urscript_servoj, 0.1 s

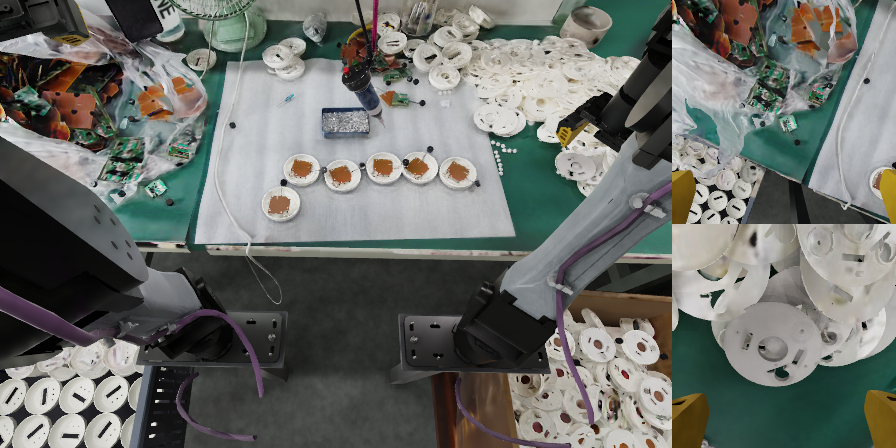R joints -35 114 86 -61 4 20, 302 -418 276, -2 -8 -100, -82 -57 6, 76. L joints 37 77 97 -82 7 11, 237 343 523, 44 18 -88, 40 -92 1, 93. Camera -85 9 768, 45 1 -89, 2 -100 0
servoj([-0.6094, 1.9902, 1.5028, -1.0561, 0.0782, 0.3428]) # right
rq_move(46) # right
servoj([0.6388, 1.3454, 1.6952, -1.4360, 0.1197, 0.1969]) # left
rq_move(0) # left

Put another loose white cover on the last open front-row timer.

servoj([-0.5752, 2.0211, 1.5642, -1.0822, 0.1263, 0.3851]) # right
rq_move(45) # right
